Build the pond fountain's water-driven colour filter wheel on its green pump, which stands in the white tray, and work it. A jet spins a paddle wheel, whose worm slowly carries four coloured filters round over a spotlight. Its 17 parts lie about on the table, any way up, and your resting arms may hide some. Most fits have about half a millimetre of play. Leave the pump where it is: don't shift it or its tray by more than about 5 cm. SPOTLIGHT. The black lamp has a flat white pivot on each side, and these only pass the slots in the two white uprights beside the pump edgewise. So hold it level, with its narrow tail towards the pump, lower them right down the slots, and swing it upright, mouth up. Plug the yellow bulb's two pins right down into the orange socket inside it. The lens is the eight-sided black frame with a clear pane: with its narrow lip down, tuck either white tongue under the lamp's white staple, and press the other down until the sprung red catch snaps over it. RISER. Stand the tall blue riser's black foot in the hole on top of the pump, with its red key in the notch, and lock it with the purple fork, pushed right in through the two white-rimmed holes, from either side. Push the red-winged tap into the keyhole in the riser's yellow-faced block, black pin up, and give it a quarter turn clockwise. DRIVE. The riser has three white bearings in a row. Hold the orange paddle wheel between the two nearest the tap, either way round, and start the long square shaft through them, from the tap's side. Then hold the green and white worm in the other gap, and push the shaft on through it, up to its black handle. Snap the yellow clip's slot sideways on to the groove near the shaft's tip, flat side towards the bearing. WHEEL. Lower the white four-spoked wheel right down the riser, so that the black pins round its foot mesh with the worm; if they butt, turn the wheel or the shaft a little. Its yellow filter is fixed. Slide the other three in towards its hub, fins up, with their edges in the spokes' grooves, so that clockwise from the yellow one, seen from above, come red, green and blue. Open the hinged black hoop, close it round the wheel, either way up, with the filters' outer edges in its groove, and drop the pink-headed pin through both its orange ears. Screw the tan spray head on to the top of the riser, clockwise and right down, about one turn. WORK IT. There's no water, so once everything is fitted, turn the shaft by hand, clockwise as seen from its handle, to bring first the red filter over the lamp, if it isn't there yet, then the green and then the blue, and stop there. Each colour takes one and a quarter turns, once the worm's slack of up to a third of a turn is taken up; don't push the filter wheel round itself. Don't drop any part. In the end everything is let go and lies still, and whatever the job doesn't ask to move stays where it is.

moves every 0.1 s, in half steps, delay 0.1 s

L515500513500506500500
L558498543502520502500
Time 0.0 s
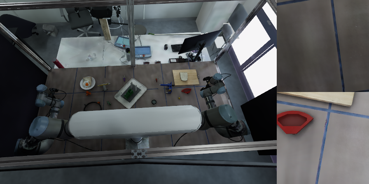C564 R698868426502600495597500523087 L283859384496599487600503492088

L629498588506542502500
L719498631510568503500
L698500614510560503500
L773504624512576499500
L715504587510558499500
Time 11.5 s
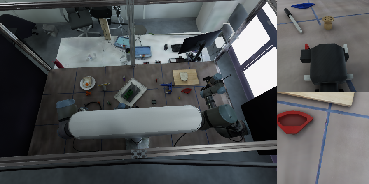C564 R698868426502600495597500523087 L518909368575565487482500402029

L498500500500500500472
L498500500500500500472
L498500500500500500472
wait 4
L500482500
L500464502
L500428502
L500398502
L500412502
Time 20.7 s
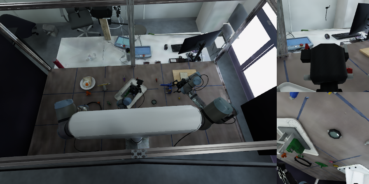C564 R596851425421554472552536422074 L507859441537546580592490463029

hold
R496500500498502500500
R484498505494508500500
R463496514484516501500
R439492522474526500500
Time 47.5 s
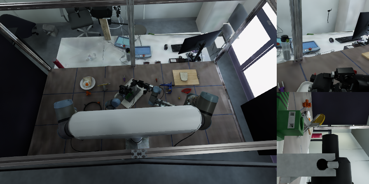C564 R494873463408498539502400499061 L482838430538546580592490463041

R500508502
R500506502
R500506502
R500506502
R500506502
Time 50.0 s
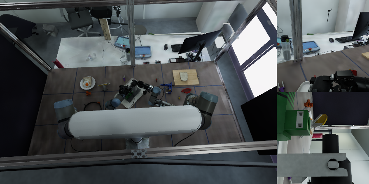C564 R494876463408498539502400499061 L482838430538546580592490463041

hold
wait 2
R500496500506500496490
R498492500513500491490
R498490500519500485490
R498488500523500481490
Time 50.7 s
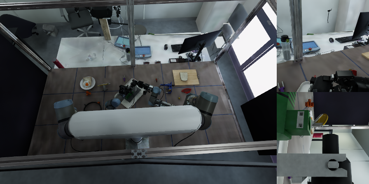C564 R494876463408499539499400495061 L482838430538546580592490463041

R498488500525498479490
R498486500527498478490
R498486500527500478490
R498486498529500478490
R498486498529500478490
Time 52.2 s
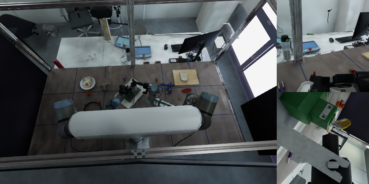C564 R493871462410514542466417455061 L482838430538546580592490463041

R494488496529500480490
R494488496527500480490
R494490496527500478490
R494490494527500478490
R494490494527500478490
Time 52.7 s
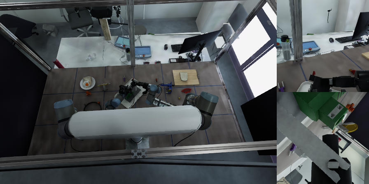C564 R492870461412517544458429444061 L482838430538546580592490463041

R494490494527502478490
R492490494527502478490
R494492496521502483490
R496494496515500489490
R496494498508500494490
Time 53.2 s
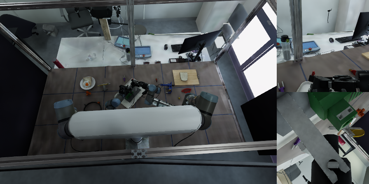C564 R491869460414520547451441436061 L482838430538546580592490463041

R498496500
R498496500
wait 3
R498496498506500494490
R496494498513498489490
R494494496517498485490
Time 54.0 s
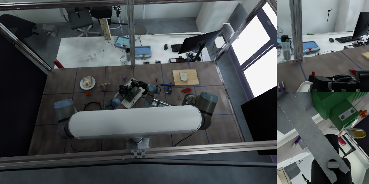C564 R491869460414521547450443434061 L482838430538546580592490463041

R494494494521500481490
R492494494523500481490
R492494494525500479490
R492494494527500480490
R492492494527500480490
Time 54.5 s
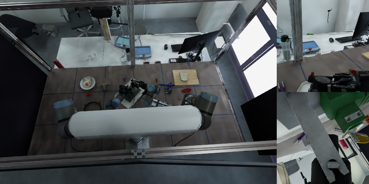C564 R490869459416523550445456428061 L482838430538546580592490463041

R492492494527500480490
R494494494525500479490
R494494494521500485490
R494496494519500485490
R494496496519502487490
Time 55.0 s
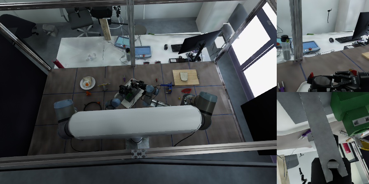C564 R490868458419525553442473423061 L482838430538546580592490463041

R494496496517502487490
R494496496517500487490
R494496496517500487490
R494496496517500487490
R494496496517500487490
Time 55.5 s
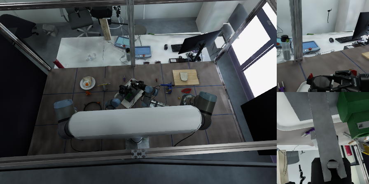C564 R489868457421526555440484422061 L482838430538546580592490463041

R494496496519500485490
R496496496517500487490
R496496496519500487490
R494496496519502487490
R494496496519502487490
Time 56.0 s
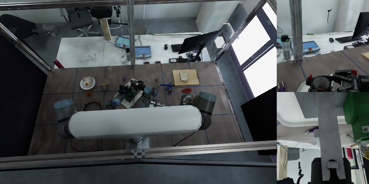C564 R488868456422526557439494421061 L482838430538546580592490463041

R496498496513502491490
R496496498508500492490
R498496498504500496490
hold
hold
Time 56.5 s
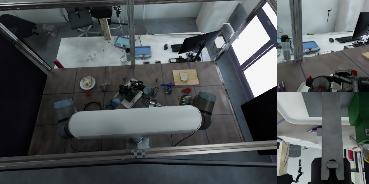C564 R488868456424526559439501421061 L482838430538546580592490463041

hold
hold
R498498502500500500514
R498498502500500500512
R498498502500500500512
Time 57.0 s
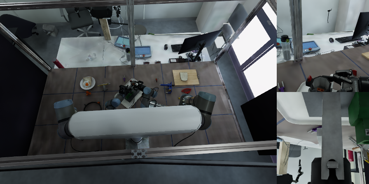C564 R488868456424527559439501421061 L482838430538546580592490463041

R498498500500500500512
R498498500502500500512
hold
hold
hold
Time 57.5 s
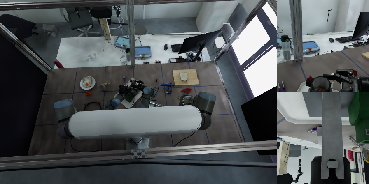C564 R488867456424526559439502421073 L482838430538546580592490463041

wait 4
R508498496
R513496491
R519492487
R521492485
R521494487
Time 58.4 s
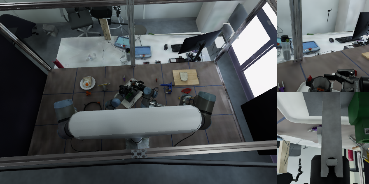C564 R489867455424526559439502421073 L482838430538546580592490463041

R525472481
R531452478
R527454480
R521464485
R514478493
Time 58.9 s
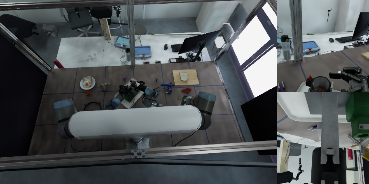C564 R492862452424526559439502421073 L482838430538546580592490463041

R510488499
R506494500
R506496502
R504498502
hold
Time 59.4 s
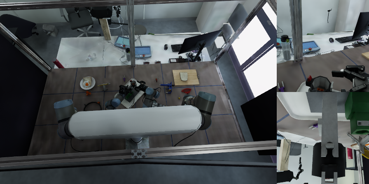C564 R494860451424526559439502421073 L482838430538546580592490463041

hold
hold
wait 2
R513484491500500500467
R525466479500500500467
R546436463500500500467
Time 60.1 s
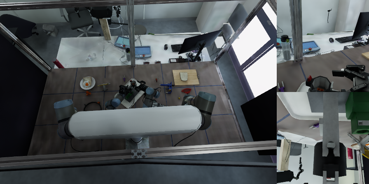C564 R494859451424526559439502421073 L482838430538546580592490463041

R563412450
R555426457500500500476
R540444468500500500491
R523468481
R513484491
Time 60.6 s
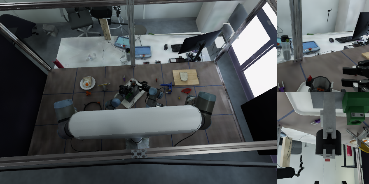C564 R502850445424526559439502421040 L482838430538546580592490463041

R504492496
R502496498
hold
hold
hold
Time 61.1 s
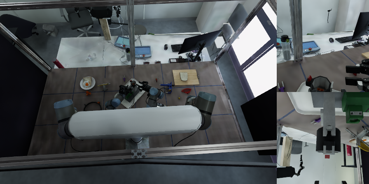C564 R502848445424526559439502421040 L482838430538546580592490463041

R514506505498500498500
R555522515493500490500
R619542527483502479500
R696562536472506466500
R774574534458510458500
R733560526464510464500
R780560510454516461500
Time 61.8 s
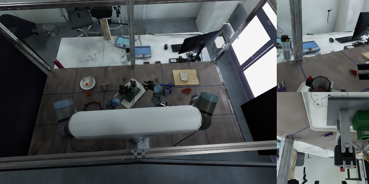C564 R527856449430544557437501422040 L482838430538546580592490463041

R708542502466514472500
R757540483454520469500
R793536459446528469500
R741526460453524475500
R758518437447530477500
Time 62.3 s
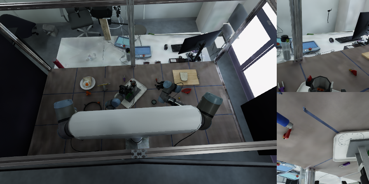C564 R566863448445567550430495429040 L482838430538546580592490463041

R747508420447532481500
R729500413449534483500
R687496421459530488500
R626496441470520492500
R574496464482512495500
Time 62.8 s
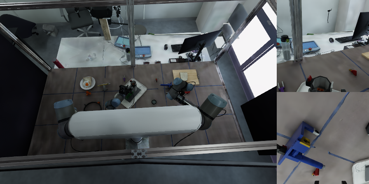C564 R600864436459583538418485444040 L482838430538546580592490463041

R537498480490506497500
R517500491
R508500496
hold
hold
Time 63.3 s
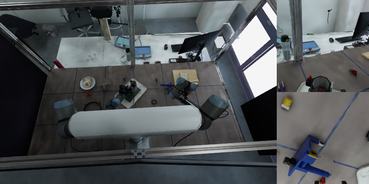C564 R604863434461585536417484446040 L482838430538546580592490463041

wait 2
R504510502498502500500
R516530507492506496500
R533560514483514489500
R555594519473522484500
R575622522463532478500
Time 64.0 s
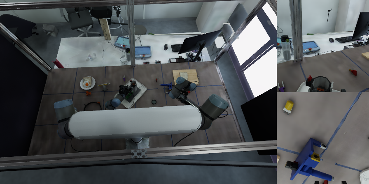C564 R608870436466588532414484452040 L482838430538546580592490463041

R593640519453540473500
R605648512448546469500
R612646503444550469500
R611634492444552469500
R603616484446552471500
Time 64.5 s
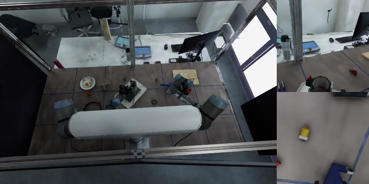C564 R622890438484597515404488474040 L482838430538546580592490463041

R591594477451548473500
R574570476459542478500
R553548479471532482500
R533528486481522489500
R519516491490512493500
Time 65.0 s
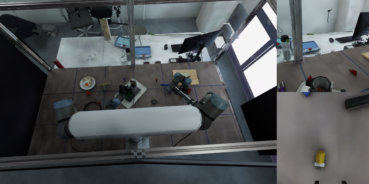C564 R634902434497600495400497498040 L482838430538546580592490463041

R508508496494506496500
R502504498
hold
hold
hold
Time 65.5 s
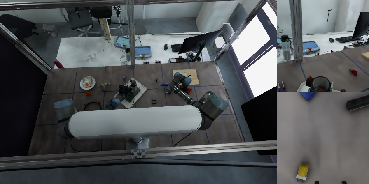C564 R635903434499600493400499501040 L482838430538546580592490463041

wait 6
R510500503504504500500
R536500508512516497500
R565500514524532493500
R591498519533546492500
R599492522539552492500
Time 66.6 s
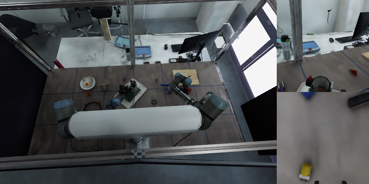C564 R639903435501600499400501508040 L482838430538546580592490463041

R587490521534548494500
R563490516526534496500
R539492510516522499500
R524494505508512498500
R512496503504506500500
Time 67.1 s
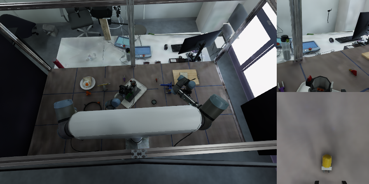C564 R649902437504599513404501527040 L482838430538546580592490463041

R508498502
R506498502
R504498502
hold
hold
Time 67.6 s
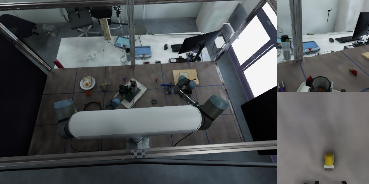C564 R650902437504599514404500528040 L482838430538546580592490463041

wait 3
R498502498
R498504496
R498504494
R496504492
R497504490
R496504492
R496504492
R496504492
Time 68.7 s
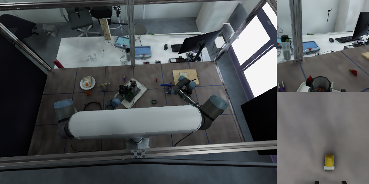C564 R650902436504599513404500528040 L482838430538546580592490463041

R498504492
R498504492
R498504492
R496504492
R496504492
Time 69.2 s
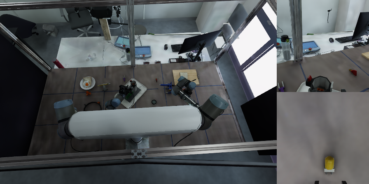C564 R650902435504599513404500528040 L482838430538546580592490463041

R496504492
R498504492
R498504492498502500500
R498504492
R496506492
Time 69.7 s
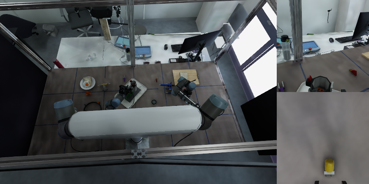C564 R649903434504599513404500528040 L482838430538546580592490463041

R497506490
R497506490
R499504490
R498506492
R498506494
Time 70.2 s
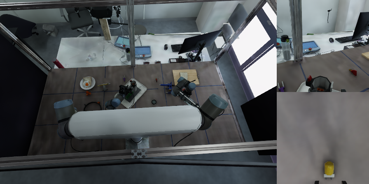C564 R649903433504599513404500529040 L482838430538546580592490463041

R500508498
R500508498
R500510500
R500510500
R500510500
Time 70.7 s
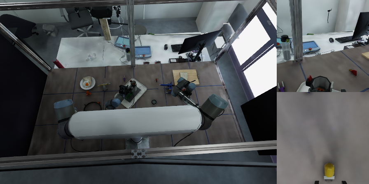C564 R649905433504599512404500529040 L482838430538546580592490463041

R500508500
R500508500
R500508500
R500510500
R500510502
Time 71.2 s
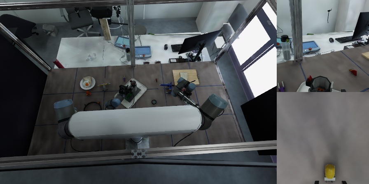C564 R649906433504599512404500529040 L482838430538546580592490463041

R500510502
R498510502
R498508502
R498508500
R500510500
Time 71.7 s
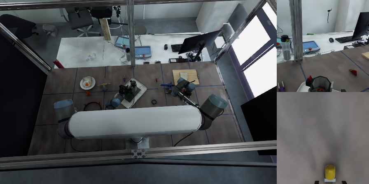C564 R649907433504599512404500529040 L482838430538546580592490463041

R500510500
R500510500
R500510502
R498508502
R498508502
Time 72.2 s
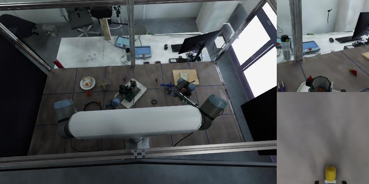C564 R649908433504599512404500529040 L482838430538546580592490463041

R498508500
R500510500
R500510500
R500510500
R500510502
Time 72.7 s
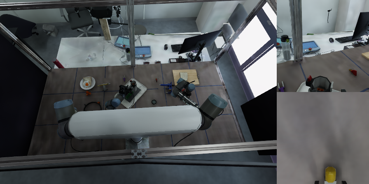C564 R649909433504599512404500529040 L482838430538546580592490463041

R500508502
R498508502500500500485
R498508500500500500485
R498510500500500500485
R500510500
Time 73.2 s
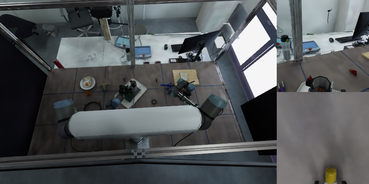C564 R649910434504599512404500529031 L482838430538546580592490463041

R500510500500500500494
R500510502
R500508502
R498508502
R498508500
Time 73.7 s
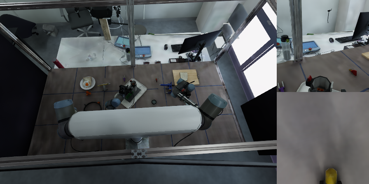C564 R649911434504599512404500529025 L482838430538546580592490463041

R498508500
R498508500
R500508500
R500508500
R500506500
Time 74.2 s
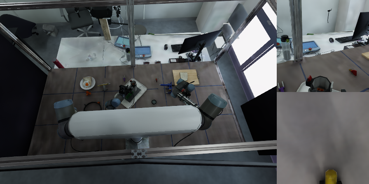C564 R649912434504599512404500529025 L482838430538546580592490463041

R500504500
hold
hold
R500500500
hold
R500498500
R500496500
R500494498
R500494498
R500496498
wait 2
